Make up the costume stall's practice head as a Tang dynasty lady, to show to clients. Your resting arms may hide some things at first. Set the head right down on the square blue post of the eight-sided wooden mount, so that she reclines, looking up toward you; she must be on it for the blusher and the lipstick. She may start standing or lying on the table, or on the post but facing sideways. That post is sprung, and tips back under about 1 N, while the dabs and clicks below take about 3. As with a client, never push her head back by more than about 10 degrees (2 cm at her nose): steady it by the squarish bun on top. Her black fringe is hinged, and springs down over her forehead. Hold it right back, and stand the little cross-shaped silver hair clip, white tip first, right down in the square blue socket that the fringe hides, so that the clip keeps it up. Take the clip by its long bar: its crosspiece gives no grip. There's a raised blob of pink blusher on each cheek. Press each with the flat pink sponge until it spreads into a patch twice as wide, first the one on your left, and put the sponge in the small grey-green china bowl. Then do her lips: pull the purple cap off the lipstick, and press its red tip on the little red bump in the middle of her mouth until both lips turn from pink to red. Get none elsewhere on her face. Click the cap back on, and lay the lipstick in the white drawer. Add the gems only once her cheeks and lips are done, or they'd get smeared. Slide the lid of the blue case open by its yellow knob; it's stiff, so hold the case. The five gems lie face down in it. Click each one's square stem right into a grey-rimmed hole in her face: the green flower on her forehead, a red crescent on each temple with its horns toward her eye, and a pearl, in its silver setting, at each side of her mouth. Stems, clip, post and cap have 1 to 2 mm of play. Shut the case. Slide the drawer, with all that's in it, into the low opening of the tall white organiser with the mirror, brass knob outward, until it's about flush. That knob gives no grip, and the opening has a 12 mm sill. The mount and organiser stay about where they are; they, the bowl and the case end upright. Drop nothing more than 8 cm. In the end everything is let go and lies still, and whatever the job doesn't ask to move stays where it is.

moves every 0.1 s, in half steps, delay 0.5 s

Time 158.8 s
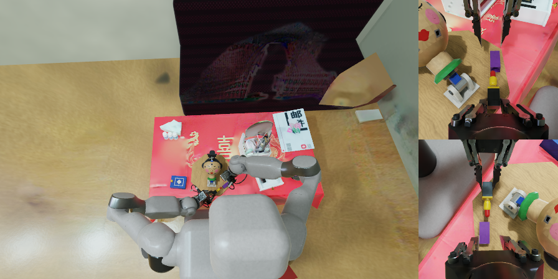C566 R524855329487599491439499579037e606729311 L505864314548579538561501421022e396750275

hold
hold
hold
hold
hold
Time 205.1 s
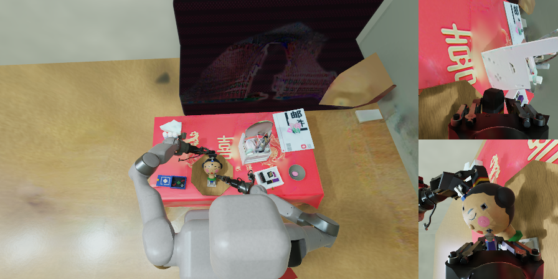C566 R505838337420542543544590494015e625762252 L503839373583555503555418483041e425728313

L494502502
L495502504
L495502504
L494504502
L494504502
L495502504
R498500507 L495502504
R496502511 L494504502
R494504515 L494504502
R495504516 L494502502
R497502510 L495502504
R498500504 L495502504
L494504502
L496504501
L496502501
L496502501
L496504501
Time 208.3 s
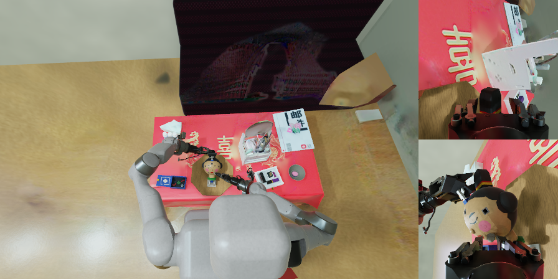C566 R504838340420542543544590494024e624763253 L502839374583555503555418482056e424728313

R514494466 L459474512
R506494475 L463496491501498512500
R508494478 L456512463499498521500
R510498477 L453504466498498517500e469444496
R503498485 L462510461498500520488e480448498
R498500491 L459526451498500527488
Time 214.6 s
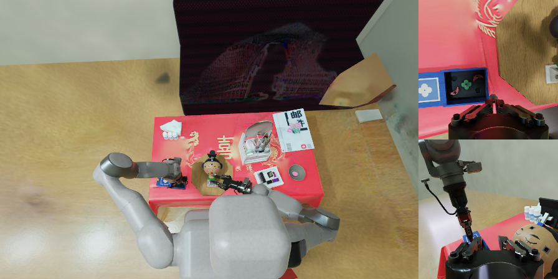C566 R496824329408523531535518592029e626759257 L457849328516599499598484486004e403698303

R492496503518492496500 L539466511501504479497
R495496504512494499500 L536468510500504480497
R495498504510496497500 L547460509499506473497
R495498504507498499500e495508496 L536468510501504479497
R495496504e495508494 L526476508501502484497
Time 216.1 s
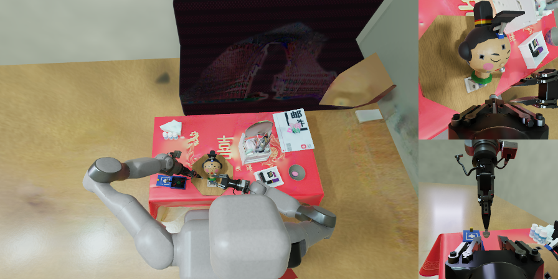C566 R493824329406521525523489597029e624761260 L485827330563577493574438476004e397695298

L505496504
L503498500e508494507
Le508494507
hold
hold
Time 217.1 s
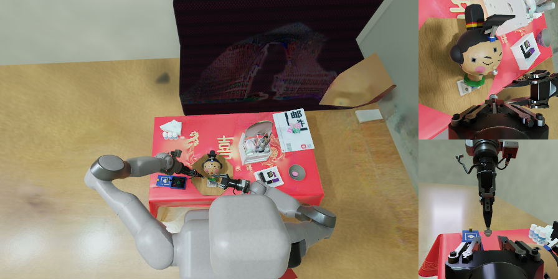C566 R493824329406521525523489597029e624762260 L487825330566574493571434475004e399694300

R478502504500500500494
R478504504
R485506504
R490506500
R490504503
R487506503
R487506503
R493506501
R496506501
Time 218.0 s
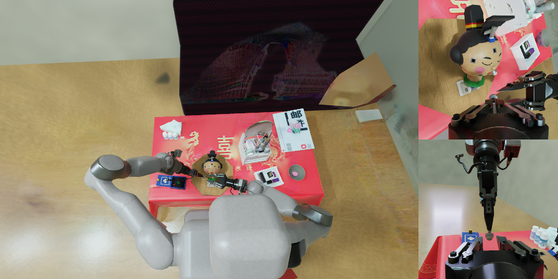C566 R489824330405521525523489597024e621764261 L487825330567574493571434475004e399694300

R497504500500500500486
R499504498500500500486
R500502500500500500490
R500502500500500500495
R500502500500500500495
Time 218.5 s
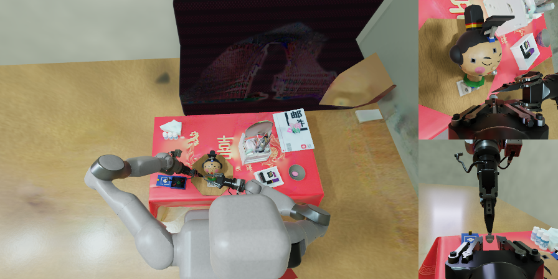C566 R486824331405521525523489597024e620765262 L487825330567574493571434475004e399694300

R502502499499500498495
R502502499499500498504
hold
hold
hold
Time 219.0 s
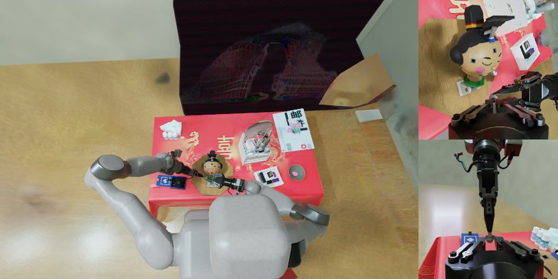C566 R486824331405520525523489597015e619765262 L487825330567574493571434475004e399694300

L500500500499500498514
L500500500499500498509
L500502500500500500506
hold
hold
hold
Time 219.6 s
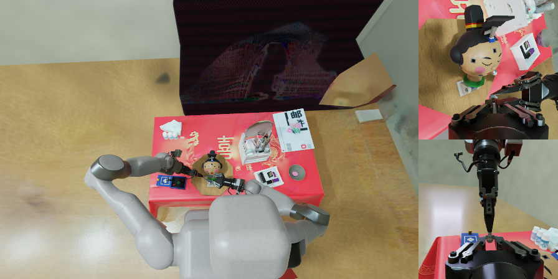C566 R486824331405521525523489597015e619765262 L487824330567574492571434475006e399693300

L483480511502498503500
L469458522505496506500
R500502500494504505500 L484460551511492514539
R500504500486510508500 L510474565514488522539
R499506498486510508500 L522480554514492517528
R500506500482510509500 L523482553514492517510
R501506504479514512500 L521486562514488522500
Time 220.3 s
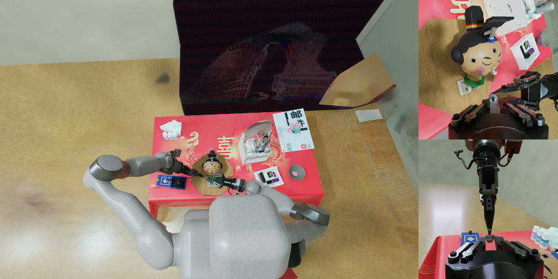C566 R486825331406521525523489597015e619765261 L484821332565576494572436475013e399691299

R501508502482512509500 L525482554512492519500
R500508500482512509500 L525484554510490520500
R502506503479514512500 L522488564512488521500
R500506500482512509500 L526486556511492517500
R501506502482512509500 L523492558510490520500e536512527
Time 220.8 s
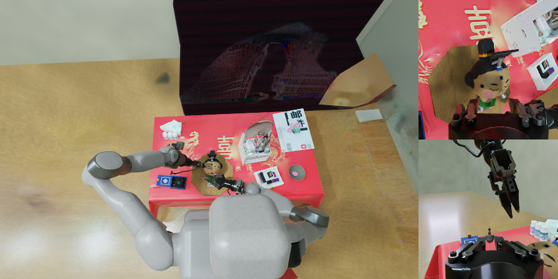C566 R487826331407517531533506594015e619767259 L487817348549587510586454477052e404683301

R502504503479514512500 L526496566510486525500e544526534
R500504500482512509500 L532496554506488518500
R499504498480512510500 L533514545499490518500
R498502501477516513500 L526536550495488526500e572558543
R497504500483512511500e489512473 L530532542498492520500e550570535
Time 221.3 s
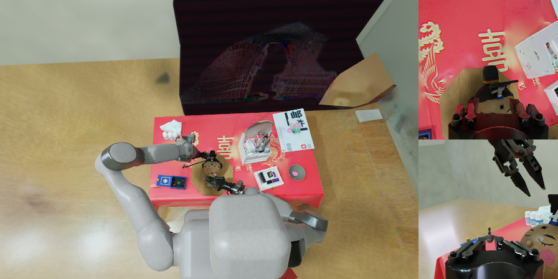C566 R487828331409515540542528586015e617769254 L491815364527593524596476484052e418682311

R497502500485510509500 L525544519492492509500
R502502503480514510500 L512562503485492509500
R501502502480512510500 L511568501483492508500e529594515
R499502498477514513500 L505566504491494505500e502602503
R501504502475518514500 L504564499497494500500
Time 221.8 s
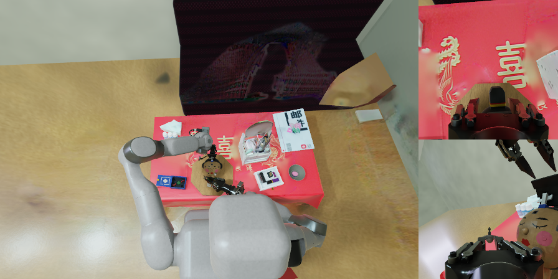C566 R487829331413515546548545575015e616771250 L498819374508597525599493492052e430691318

R499502498485512509500 L500540497
R498502501483512511500 L500524500e488550491
R502504506474516515500 L497520502e480558488
R499506498471518515500 L501520494
R500504500471520515500 L500512497
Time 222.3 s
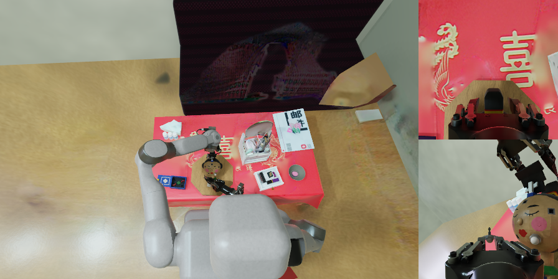C566 R488830331418517555551565556016e614773244 L500835374502599515600499498052e436710321

R499502498471520518500 L500504503500500500480
R500504500472518516500 L498502501499500498480e488528491
R501506502471518515500 L500500500499500498486e487532490
R502504503471520515500e477512460 L499502498499498498495
R501502502472520516500e472512458 L500502500500500500495
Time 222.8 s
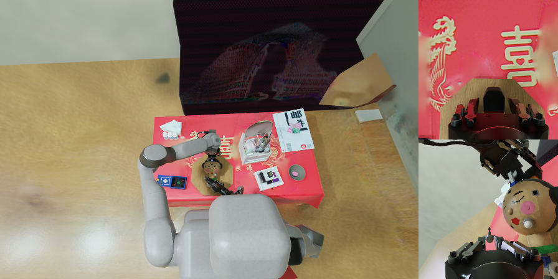C566 R489832332424520562549580534016e612775239 L500839374502599516600499498052e435718320

R501504502471520518500 L500502500500500500495
R502506503471518515500 L499502498500500500505e495518494
R501504502471518515500 Le495520494
R502504503472520516500
R502504503474518515500
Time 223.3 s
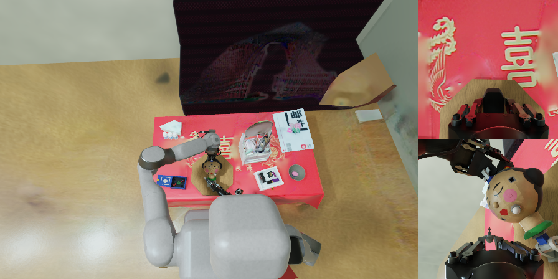C566 R489834332432528568540592502016e607777231 L500839374502599515600498497038e433722319

R505504509485512509500
R507500515495506504500
R508504517
R508504517
R505504514 Le496514495
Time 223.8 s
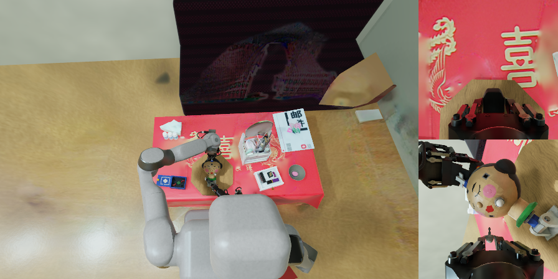C566 R490837332439538570524593471016e603779225 L500839374502599516600499497038e432724318

R503502508 Le498514497
R502502503
R502500503
R501500504
hold
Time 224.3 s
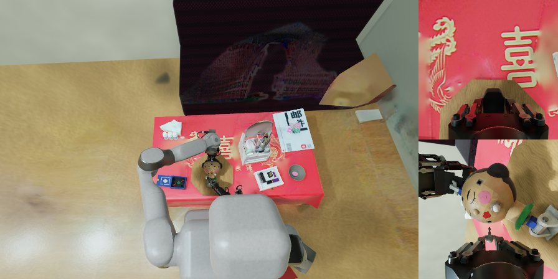C566 R491837335440538570522592468016e601779225 L500839374502599516600498497038e432724318

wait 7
R501500504
R502502509
R505502509
R503502508
R503502508
R503502508
R503502508
R503502508
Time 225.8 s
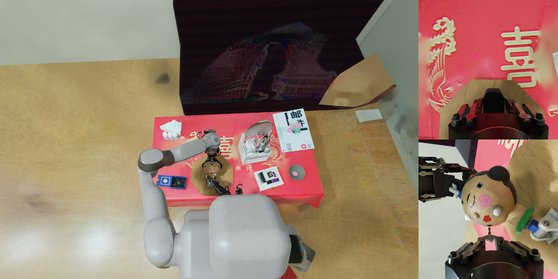C566 R491838336440538570522592468016e601780226 L500839374502599516600498497038e432725317

R505502506
R504502505
R504500505
R504500505
R504500505
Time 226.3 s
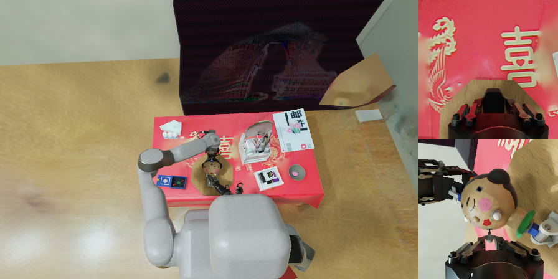C566 R492838338440538570522592468016e601780227 L500839374502599516600498498038e432725317

R504500505
R504500505
R504500505
R504500505
R504500505
R504500505
R504500505
R504500505
R505502506
R506502511
R507502512
R508502514
R510502513
R509500511
R505500506
R502500503
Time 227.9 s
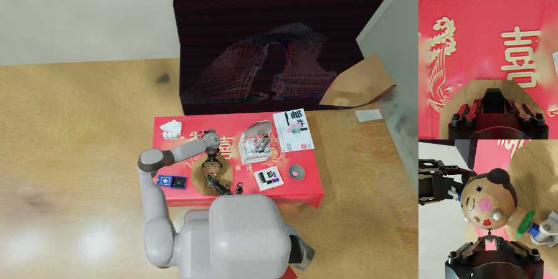C566 R492838338439538570522592468016e601780227 L500839374502599516600498498038e432725317

R502498503
R504498502
R504498502
R502500503
R502500503
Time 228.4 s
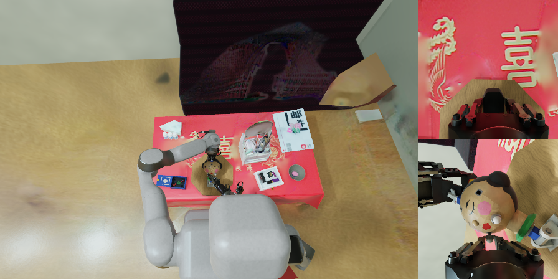C566 R492839339440538570522592468016e601780228 L500839374502599516600498497038e432725317

R504498502
R504498502
R502500503
R502500503
R506500508498500501500
R508502514497498502500
R508502514
R509500511
R509500511
R509500511
R509500511
R509500511
R509500511
R509500511
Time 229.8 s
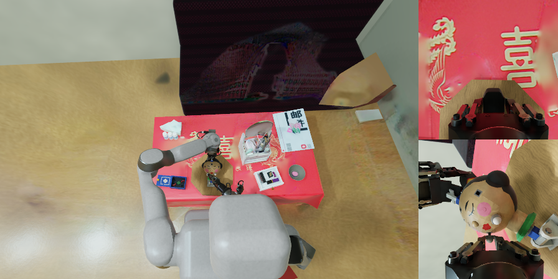C566 R492839339438539568521592467016e601780229 L500839374502599516600498497038e432725317

R509500511
R509500511
R509500511
R509500511
R509500511
R509500511
R511498511
R513498510
R514498512
R511500511
R510500510
R511500507
R511500507
R511500507
R511500507
R509500508
R509500508
R509500508
R509500508
R509500508
R508500507
R508500507
R508500507
R508500507502500499514 L501500502500500500514
R508500507502500499509 L501500502500500500514
R506500505502500499506 L500498503500500500510
R504500505
R504500505 L502498503
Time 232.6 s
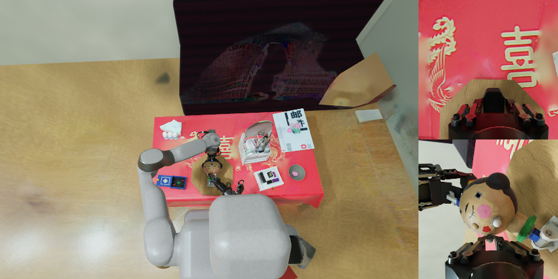C566 R493839340438539568521592467016e602780229 L500839374502599516600498497038e432725317

R504500505 L502498503
R504500505 L502498503
R505494486 L502468506
R503488468 L501438507
R501490472 L501448512
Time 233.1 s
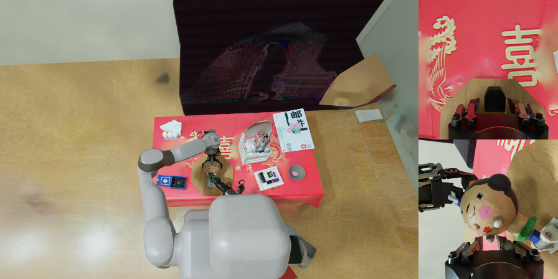C566 R493839341438538568521592468024e603779229 L500839373502599515600499497050e431725317

R489492470 L488450520508510504462e479484496
R489492470 L470444521512518509462e471474495
R488494471 L479448522512514506473
R486496478 L470458521513520507491
R486498485 L459466516516530511500
R487500487 L449482509517532509500
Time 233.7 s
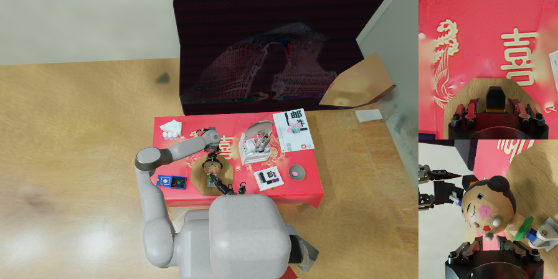C566 R496837338439538569522592468024e604778226 L498831373500599515600501494040e429720317

R489500486 L454498496516532508500e458456485
R489500486 L450518475511532507500e461456482
R487500487 L447524471509532508500
R487500487 L460520478504520505500
R487500487 L466520473498518504500
